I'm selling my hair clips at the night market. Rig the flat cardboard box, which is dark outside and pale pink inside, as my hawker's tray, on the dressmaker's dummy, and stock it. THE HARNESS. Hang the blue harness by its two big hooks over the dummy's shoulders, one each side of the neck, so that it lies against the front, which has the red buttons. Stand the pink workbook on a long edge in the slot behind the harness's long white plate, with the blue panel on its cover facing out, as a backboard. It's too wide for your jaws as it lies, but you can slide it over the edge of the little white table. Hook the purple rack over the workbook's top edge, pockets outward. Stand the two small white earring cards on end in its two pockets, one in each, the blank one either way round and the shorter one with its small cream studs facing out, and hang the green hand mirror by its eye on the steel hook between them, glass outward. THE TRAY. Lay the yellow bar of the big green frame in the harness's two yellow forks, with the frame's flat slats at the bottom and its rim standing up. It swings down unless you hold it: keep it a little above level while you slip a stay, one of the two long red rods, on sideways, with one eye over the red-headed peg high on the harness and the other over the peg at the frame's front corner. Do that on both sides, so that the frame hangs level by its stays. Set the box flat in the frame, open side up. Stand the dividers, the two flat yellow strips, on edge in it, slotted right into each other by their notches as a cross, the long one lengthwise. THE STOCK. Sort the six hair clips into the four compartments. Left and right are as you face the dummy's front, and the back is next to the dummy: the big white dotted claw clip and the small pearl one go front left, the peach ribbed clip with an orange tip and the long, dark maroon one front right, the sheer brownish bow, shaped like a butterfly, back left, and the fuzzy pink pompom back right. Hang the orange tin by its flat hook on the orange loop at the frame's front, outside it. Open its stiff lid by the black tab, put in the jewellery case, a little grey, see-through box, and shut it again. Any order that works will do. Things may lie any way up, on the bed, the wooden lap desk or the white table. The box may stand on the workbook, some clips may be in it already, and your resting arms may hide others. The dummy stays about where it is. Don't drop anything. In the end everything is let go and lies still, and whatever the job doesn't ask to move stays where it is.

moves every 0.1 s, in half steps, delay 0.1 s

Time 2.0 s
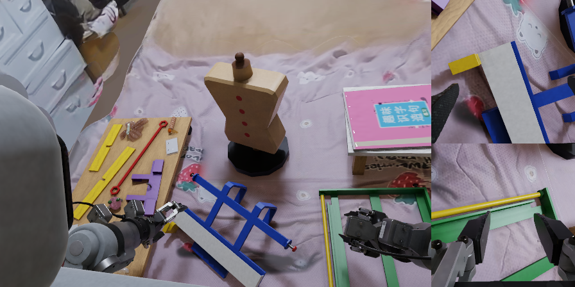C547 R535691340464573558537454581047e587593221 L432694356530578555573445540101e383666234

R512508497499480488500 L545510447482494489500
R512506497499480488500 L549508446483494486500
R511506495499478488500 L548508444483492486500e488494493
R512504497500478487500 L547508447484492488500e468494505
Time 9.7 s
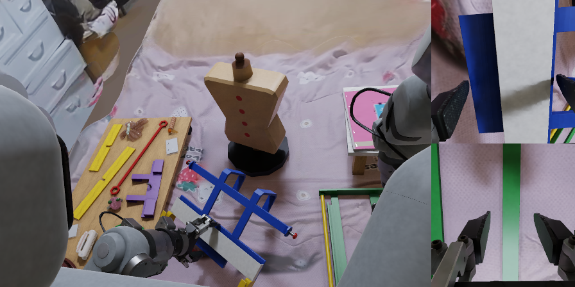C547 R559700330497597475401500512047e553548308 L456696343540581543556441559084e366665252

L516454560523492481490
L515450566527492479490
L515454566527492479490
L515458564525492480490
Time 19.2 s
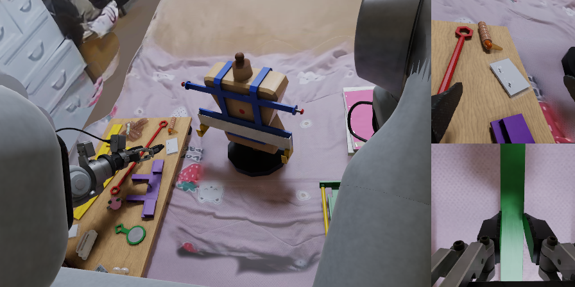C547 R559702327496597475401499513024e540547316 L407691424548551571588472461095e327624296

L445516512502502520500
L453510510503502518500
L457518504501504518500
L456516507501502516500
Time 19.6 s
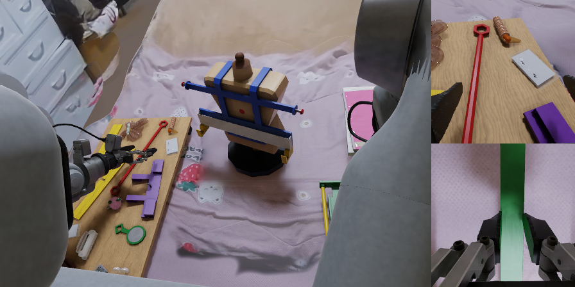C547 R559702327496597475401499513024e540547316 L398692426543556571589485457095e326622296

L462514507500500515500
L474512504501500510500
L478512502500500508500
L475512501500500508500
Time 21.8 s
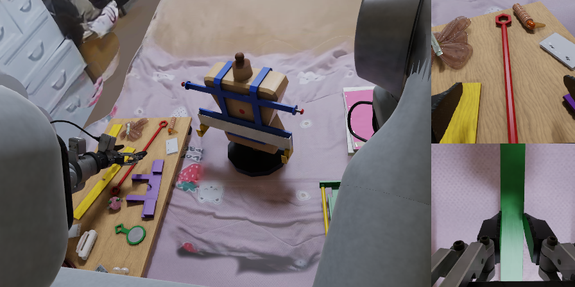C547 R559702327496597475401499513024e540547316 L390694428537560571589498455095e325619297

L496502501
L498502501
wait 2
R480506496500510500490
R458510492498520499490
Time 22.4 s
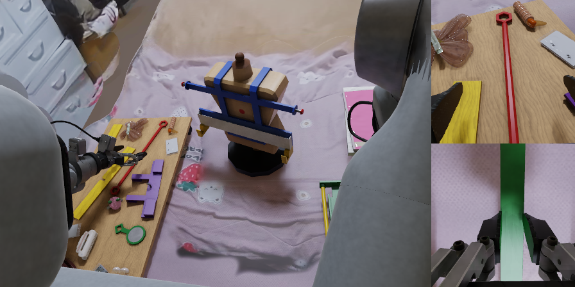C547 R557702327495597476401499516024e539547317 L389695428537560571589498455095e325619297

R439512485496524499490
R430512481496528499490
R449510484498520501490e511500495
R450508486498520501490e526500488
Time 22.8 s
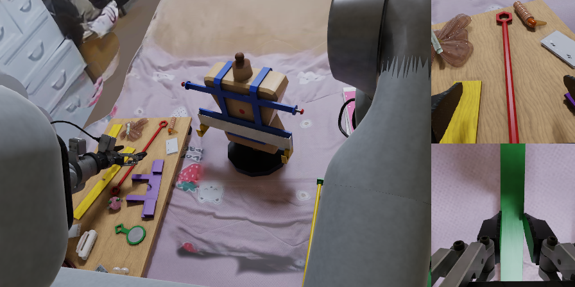C547 R547704326492597476405500532024e534547319 L389695428537560571589498455095e325619297

R434506495498530501490
R443504496498520501490
R450504494498520499490e522500489
R438504495498530499490e533502486
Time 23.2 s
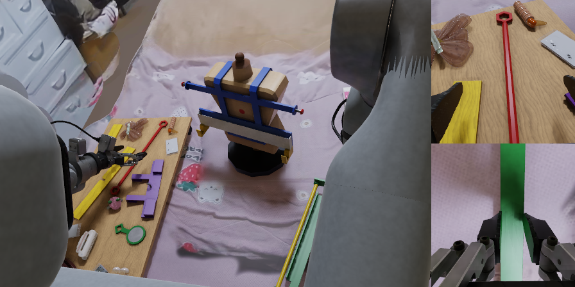C547 R536705324489597476414502551024e536547318 L389695428537560571589498455095e325619297

R442500501499522504490
R446498501499520502490
R440496503498530499490e520502490
R451496502498518499490e535506483
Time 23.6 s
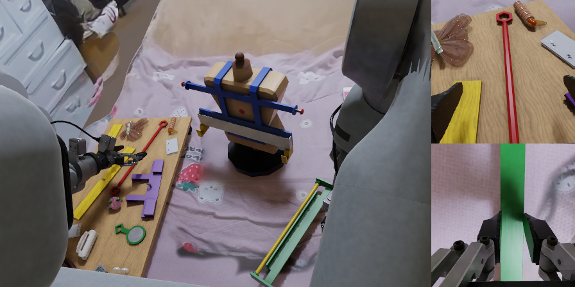C547 R526705325484596479424502565024e538547316 L389695428537560571589498455095e325619297

R445494506499520502490
R433492514498530501490
R449494505498520501490
R453492510500520500490e519504492
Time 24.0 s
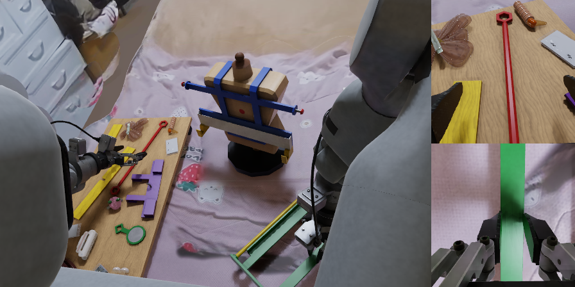C547 R513703328480596481438502578024e541547315 L389695428537560571589498455095e325619297

R442488515498530499490e524506489
R445488512499520502490
R450488513499520502490
R443484519498530499490
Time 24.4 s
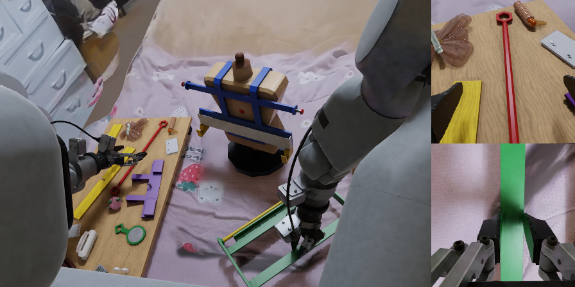C547 R505701331478596484452503588024e543547314 L389695428537560571589498455095e325619297

R451486517498520501490
R451482519498518501490e517508495
R447480526498528499490e521510494
R446482522499522502490
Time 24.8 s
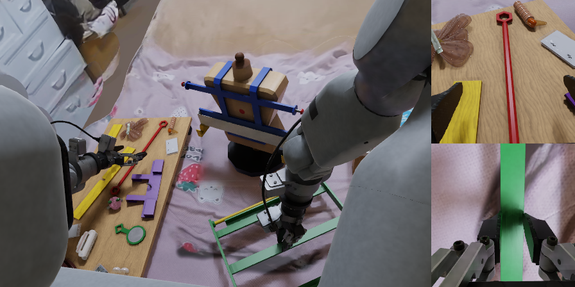C547 R494698337476596488473505596024e543547314 L389695428537560571589498455095e325619297

R450482523498520501490
R448478530498526499490
R450478529501520502490e506508500
R454476535501522502490e512510499
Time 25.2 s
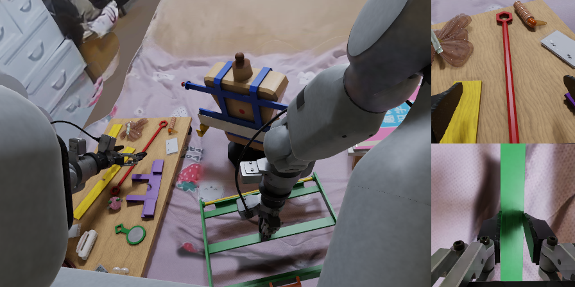C547 R486694341474596491487506599024e542547315 L389695428537560571589498455095e325619297

R448474536498528501490
R450474536498522501490
R453472537500520500490
R452470543500524500490e502510506
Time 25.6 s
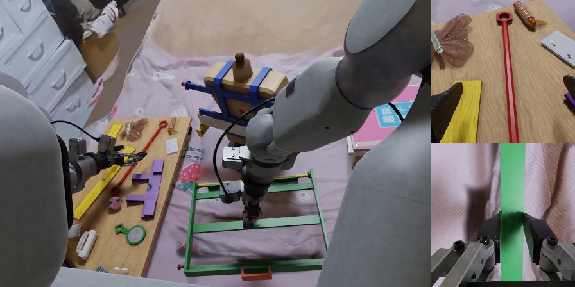C547 R476689349473596495507507599024e542548315 L389695428537560571589498455095e325619297

R450468544500522500490e504512505
R450468544499524502490
R451466546499524502490
R453466547500524500490
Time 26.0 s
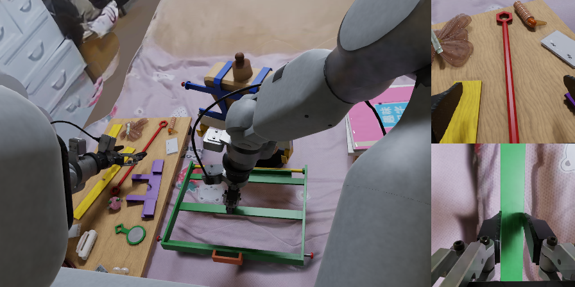C547 R468683357473596498523508597024e540548316 L389695428537560571589498455095e325619297

R454466549500524500490
R454462549500522500490e457484511
R455462553500522500490e453480510
R476474538502514499490
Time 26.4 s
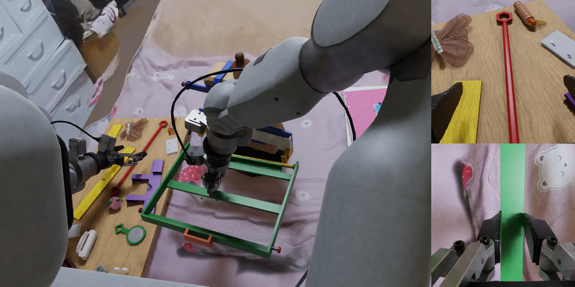C547 R459676366473596502539509591024e535547318 L389695428537560571589498455095e325619297

R485478540500512500490
R483478541498514501490
R476476547501514502490e464490506
R484482536500512500490e466488504
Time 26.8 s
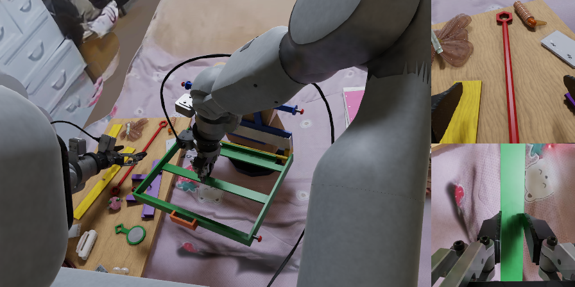C547 R455672374474596504549509587024e529546320 L389695428537560571589498455095e325619297

R493488525501506498490
R504494522
R508500519
R509502516
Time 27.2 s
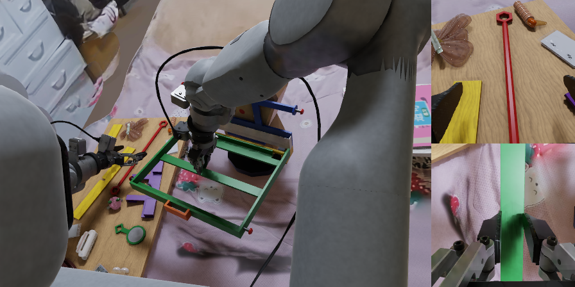C547 R454670380475597506552508585024e525544320 L389695428537560571589498455095e325619297

R508504512
R505504511
R506504513e490500503
R505504511e490500503
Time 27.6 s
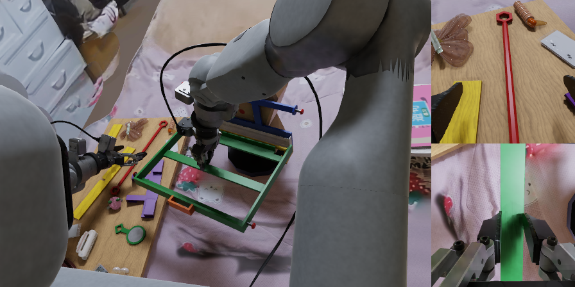C547 R456671383475597506552509585024e525545321 L389695428537560571589498455095e325619297

R505500509
R502498506
hold
hold
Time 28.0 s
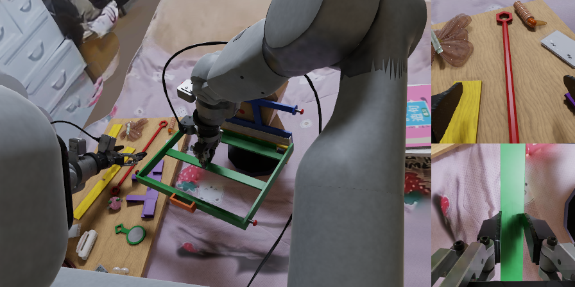C547 R456671384475597506552508585024e524546322 L389695428537560571589498455095e325619297

hold
R500506500499500502490
R500512500497500505490
R502520499
R502526499
R500526500
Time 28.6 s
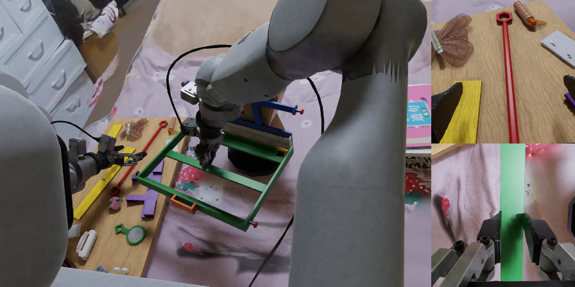C547 R456673384473596505552510585024e524548322 L389695428537560571589498455095e325619297

R500524500
R500520500
R502512499
R502510499
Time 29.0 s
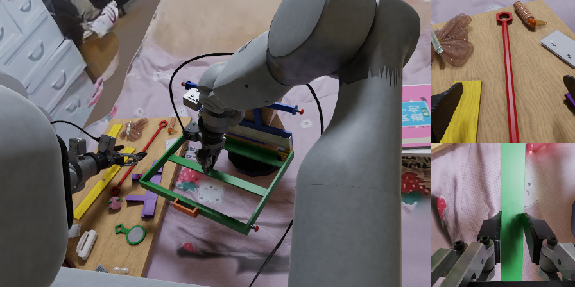C547 R456677384473596505552511585024e524550324 L389695428537560571589498455095e325619297

R500512500
R500516500
R500516500
R500510500
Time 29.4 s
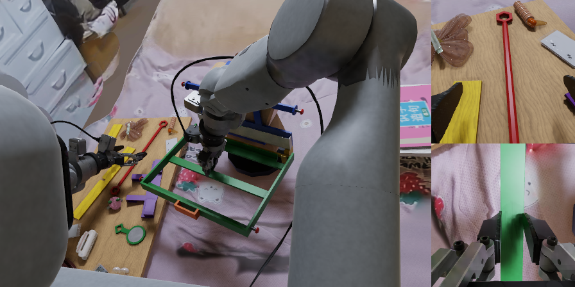C547 R456680384473596505552511585024e524551324 L389695428537560571589498455095e325619297

hold
hold
hold
L500500500500500500460
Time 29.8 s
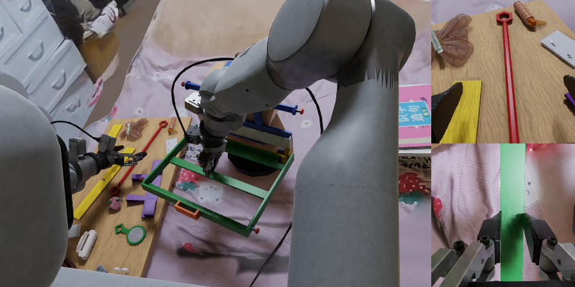C547 R456680384473596505552510585024e524552325 L389695428537560571589498455095e325619297

L500500500500500500460
L500500500500500500460
L500500500500500500465
L500500500500500500477
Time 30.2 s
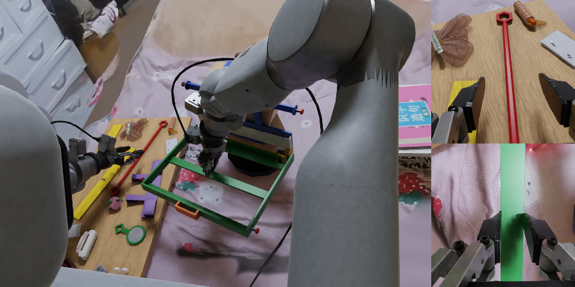C547 R456681384473596505552510585024e524552325 L389695428537560571589498455043e325619297

L500500500500500500488
hold
hold
hold
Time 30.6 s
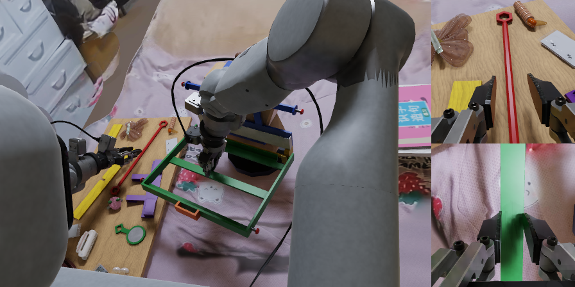C547 R456681384473596505552510585024e524552325 L389695428537560571589498455031e326621297

hold
L506512515
L512526528501500502500
L515528531
L512524528
L509518529
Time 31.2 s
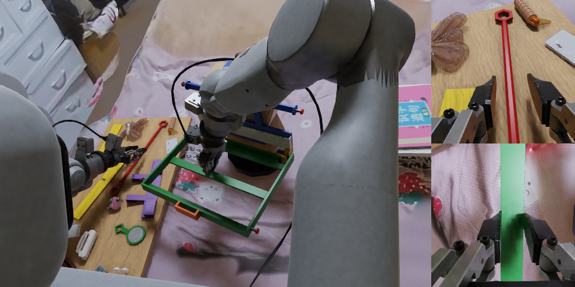C547 R456681384473596505552510585024e524552325 L392699433537560571589499455031e329624300

L510520528
L507514517
L502512506
L498506501500500500469
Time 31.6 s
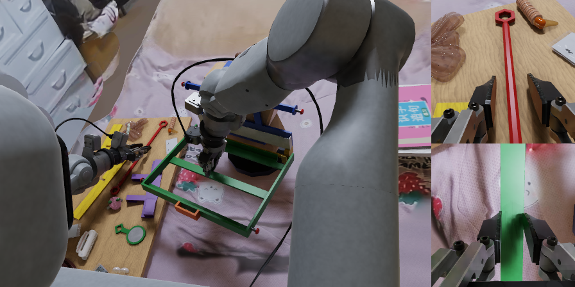C547 R456681384473596505552510585024e524552325 L393702437536560571589499455031e333628304

L500502500500502500469
L502500499500502500480
L498500501500500500491
L499500498500500500491
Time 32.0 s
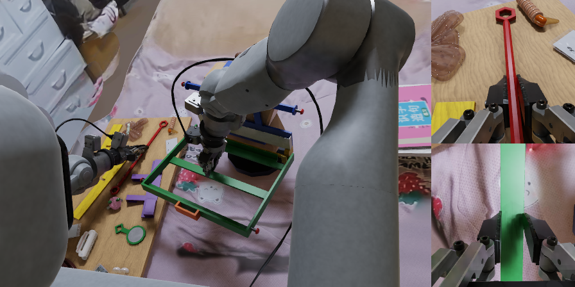C547 R456681384473596505552510585024e524552325 L393703437537560571589499454010e333628304

L499500498500500500491
L500476500
L500454500
L501436504
L503434503
L502460501
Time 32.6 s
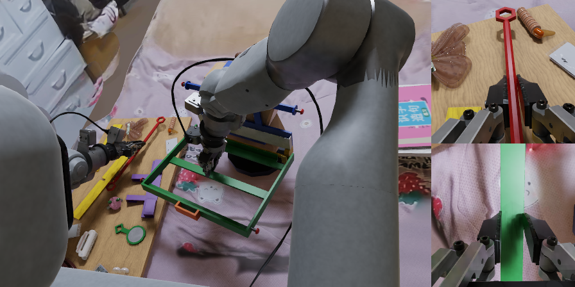C547 R456681384473596505552510585024e524552325 L393696437536561571589499455010e331625303

L503482503
L502496499
L502496499
L502496499
L502496499
L502496499
hold
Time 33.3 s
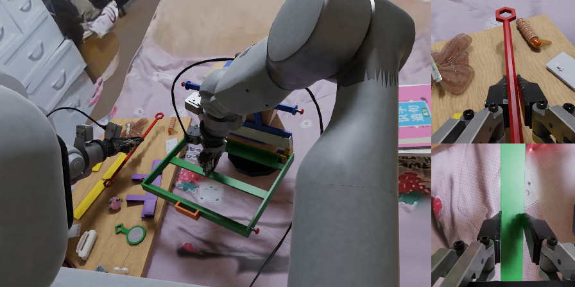C547 R456681384473596505552510585024e524552325 L393692437537560571589499454010e330623303

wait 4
L516476497498502492491
L532452495495504483491
L549422496495506475491
L557410494493508469491
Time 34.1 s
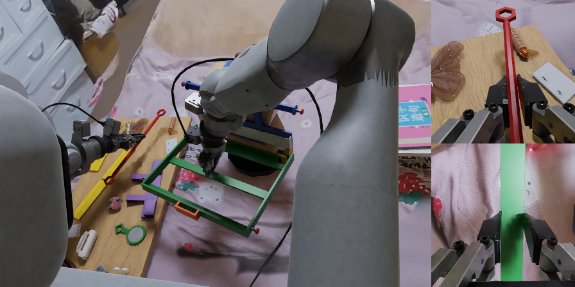C547 R456681384473596505552510585024e524552325 L398686436543559568588490453010e329622303

L558406493492510467491
L552412493492510467491
L548420492492508465491
L544428493490508465491
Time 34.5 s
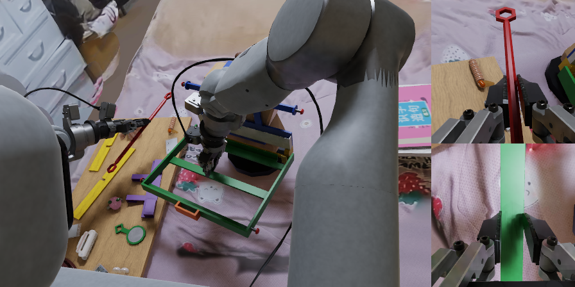C547 R456681384473596505552510585024e524552325 L410668434562550561579466449010e329621304

L539438492490508467491e501490512
L538442493492508467491e502488514
L531458491490508467491
L529464491488508466491
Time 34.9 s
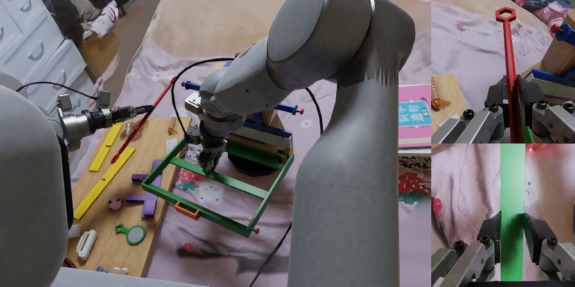C547 R456681384473596505552510585024e524552325 L419654431576537553564444447010e330620306

L526470490488508466491
L522472491490508467491e508504514
L518484490490508467491e510502514
L518494490490508467491
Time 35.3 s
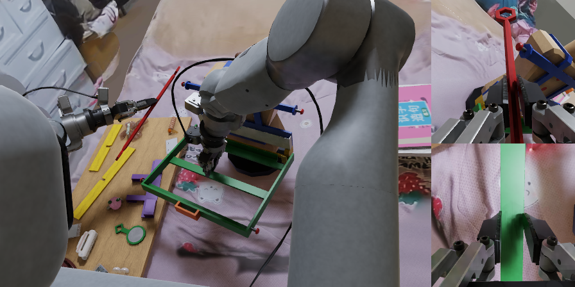C547 R456681384473596505552510585024e524552325 L426646428588517544540424449010e332623308

L514502490488508466491
L511508488488510466491
L503516491488508466491e522518517
L502522491486508467491e522516518
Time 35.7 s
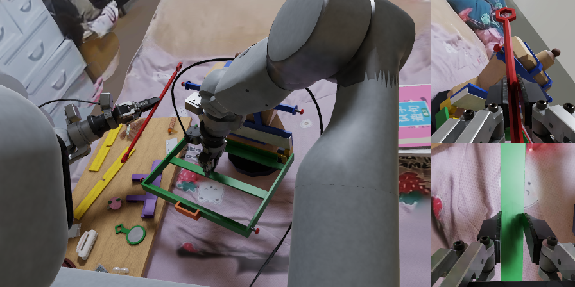C547 R456681384473596505552510585024e524552325 L429644425593496537515413453010e337627311

L499532488487508470491
L497534488488508468491
L493540490489506470491
L492542494489504478491
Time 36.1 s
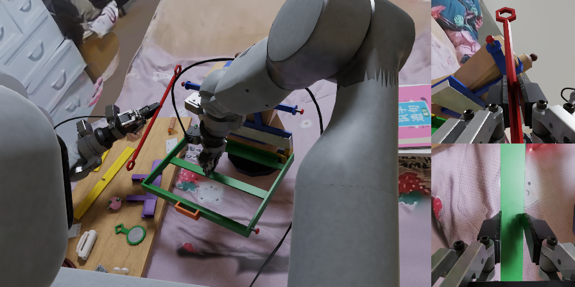C547 R456681384473596505552510585024e524552325 L429647422592479532494409458010e342631314

L491534497490504482491e525508522
L494520500495502491491e512494519
L499524498498502499491
L498514499499502496491
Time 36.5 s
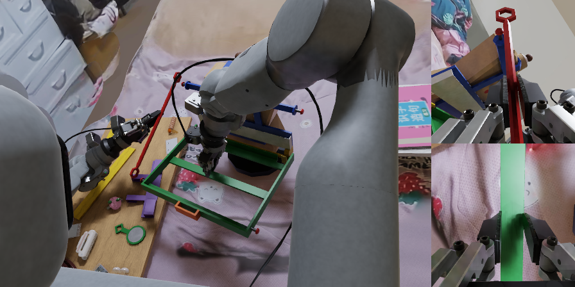C547 R456681384473596505552510585024e524552325 L428652421590470531482409463010e347634318

L499522498498502494491
L499520498
L499522498497500497491e512500513
L498514499e508494512
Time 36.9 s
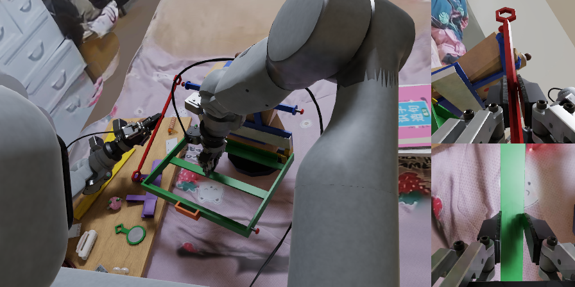C547 R456681384473596505552510585024e524552325 L427654421589467531479409464010e350636319

L501512498
hold
hold
hold
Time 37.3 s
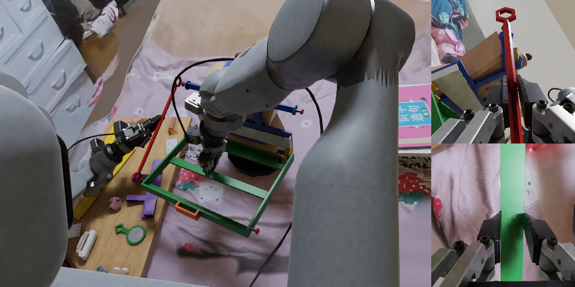C547 R456681384473596505552510585024e524552325 L427656421589467531478409465010e350635320

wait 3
L505502496501502498491
L510504493
L518506490
L519504488
L519500486
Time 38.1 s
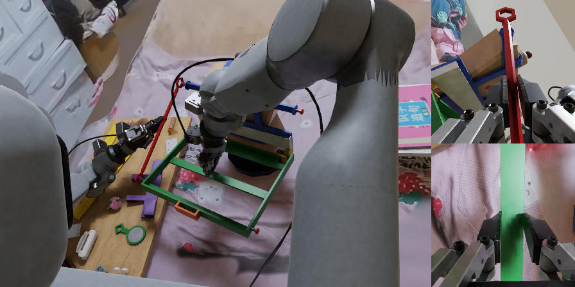C547 R456681384473596505552510585024e524552325 L429656420589466530477409464010e351635320

L514498490
L510498493e494492502
L512500492e495490504
L516500489
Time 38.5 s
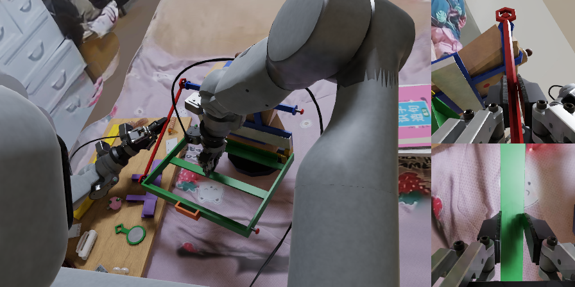C547 R456681384473596505552510585024e524552325 L432656418589465531477410464010e350635319

L516500489
L508500493
L503502495
hold
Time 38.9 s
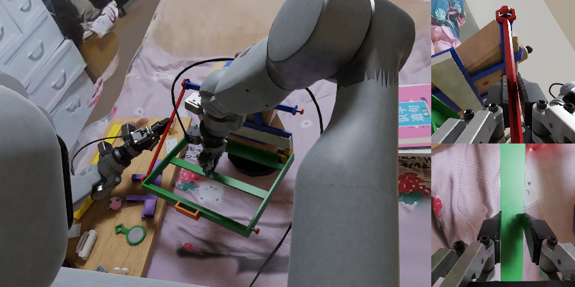C547 R456681384473596505552510585024e524552325 L434656417589465530477410464010e349635319

hold
hold
hold
L502500499500500500532
L502500499500500500532
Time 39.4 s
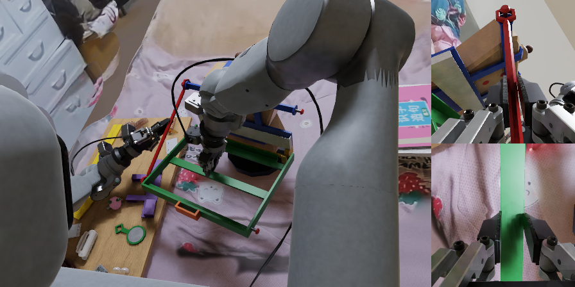C547 R456681384473596505552510585024e524552325 L434656417589466530477409464012e349635319

L500500500500500500526
L500500500500500500508
hold
hold
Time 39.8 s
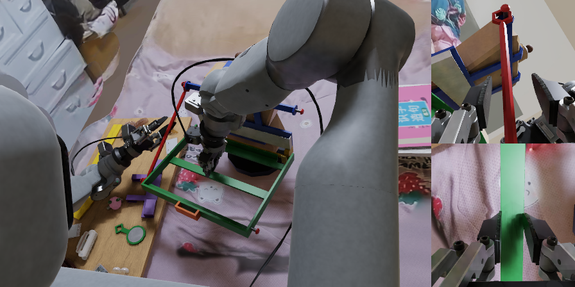C547 R456681384473596505552510585024e524552325 L434656416589466530477410464040e348635319

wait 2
L482506495
L466512489
L467516493
L473516493
L476512490
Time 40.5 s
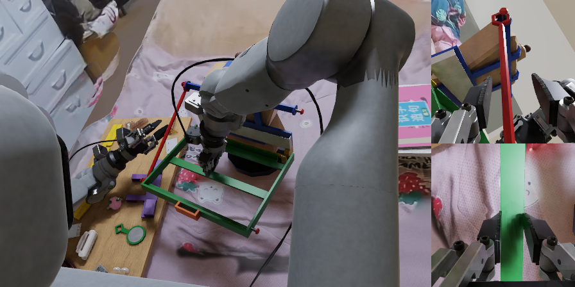C547 R456681384473596505552510585024e524552325 L429658415589465530477410464040e347634318

L475514493
L480512496
R500506500503500497490 L491508497
R500512500509500495490 L496506499
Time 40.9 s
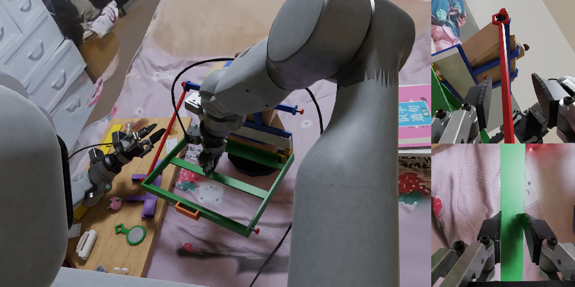C547 R456681384473596505552510585024e524552325 L426659414589465530477410464040e347634317

R500512500509500495490e510506499
R500510500509500495490e511506501
R498510501509500495490
R498508501509500495490
